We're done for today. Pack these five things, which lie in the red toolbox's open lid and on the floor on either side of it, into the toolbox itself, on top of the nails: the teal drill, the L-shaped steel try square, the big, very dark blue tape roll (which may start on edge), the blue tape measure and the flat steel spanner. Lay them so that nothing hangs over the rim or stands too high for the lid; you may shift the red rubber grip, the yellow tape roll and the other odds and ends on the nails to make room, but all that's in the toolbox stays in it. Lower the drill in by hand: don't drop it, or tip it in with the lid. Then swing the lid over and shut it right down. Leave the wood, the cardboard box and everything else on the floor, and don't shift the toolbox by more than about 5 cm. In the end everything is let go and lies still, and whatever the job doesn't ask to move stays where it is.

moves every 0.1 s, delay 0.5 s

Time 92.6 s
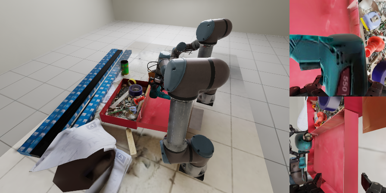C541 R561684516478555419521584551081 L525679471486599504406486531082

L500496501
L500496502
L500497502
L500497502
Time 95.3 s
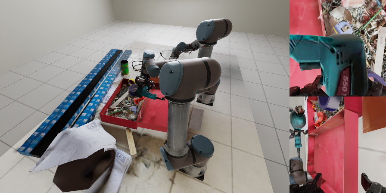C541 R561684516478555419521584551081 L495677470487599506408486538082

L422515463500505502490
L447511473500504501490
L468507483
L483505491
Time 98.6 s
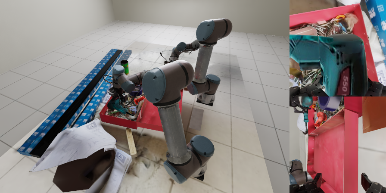C541 R561684516478555419521584551081 L448694454485598509414483548082

L501513499
L501512499
L501511499
L501510499
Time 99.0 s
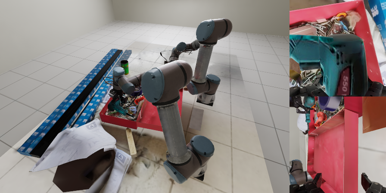C541 R561684516478555419521584551081 L448697454485598509414483548082

L501509500
L501508500
L501508500
L501507499
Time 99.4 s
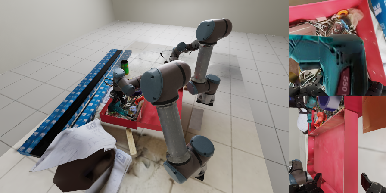C541 R561684516478555419521584551081 L448700454485598509414483548082

L501506499
L501506499
L501505499
L501505499
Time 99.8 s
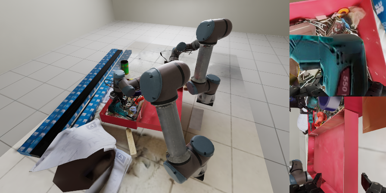C541 R561684516478555419521584551081 L448702454485598509414483548082

L501505499
L501506499
L501506499
L501506499
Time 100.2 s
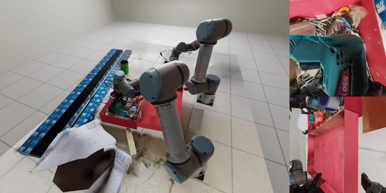C541 R561684516478555419521584551081 L448703454485598509414483548082

L501505499
L501505499
L501504499500500500514
L501504499500500500506
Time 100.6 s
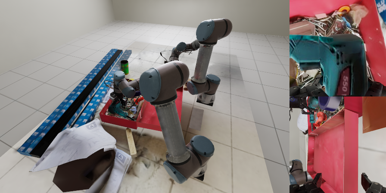C541 R561684516478555419521584551081 L448704454485598509414483548082

L501503499500500500506
L501503499500500500506
L501502499500500500505
L502503499
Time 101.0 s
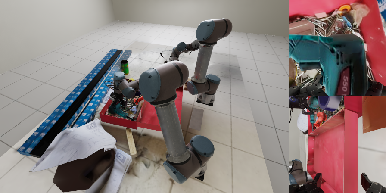C541 R561684516478555419521584551081 L448705454485598509414483548082

L502503498
L502503498
L502503498
L502503498
